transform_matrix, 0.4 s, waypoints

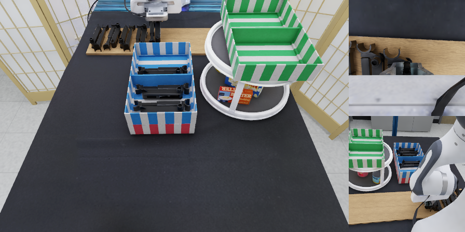R 277 -45 81, -17 -1 -98, -9 100 0, 15. Camera 1133 71 566, -59 -3 -81, -5 100 0
matrix: -0.981 -0.089 -0.172 0.277 -0.088 0.996 -0.012 -0.045 0.173 0.004 -0.985 0.081; gripper: 0.015

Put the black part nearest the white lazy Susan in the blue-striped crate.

matrix: -0.803 -0.580 -0.138 0.336 -0.571 0.815 -0.100 -0.043 0.170 -0.001 -0.985 0.170; gripper: 0.000
